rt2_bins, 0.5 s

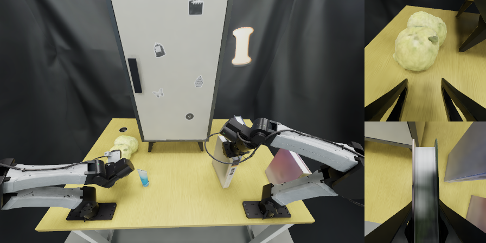R 173 -227 211, 48 9 -87, 21 -98 1, 32. L 189 319 80, 77 17 -61, 23 -97 1, 64. Camera -250 -5 723, 79 -1 -61, -1 -100 0

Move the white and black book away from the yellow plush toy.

0 128 128 128 128 128 128 255 143 140 105 139 136 122 90
